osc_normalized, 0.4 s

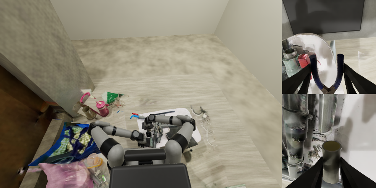R 346 -58 36, 10 -20 -98, -7 98 -20, 28. L 185 0 49, 0 1 -100, 8 100 1, 54. Camera -97 3 1147, 62 0 -79, -4 -100 -3

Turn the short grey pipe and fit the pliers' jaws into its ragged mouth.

[0.000, 0.002, 0.000, 0.000, 0.000, 0.000, 0.74, 0.000, 0.000, 0.000, 0.000, 0.000, 0.000, 0.21]
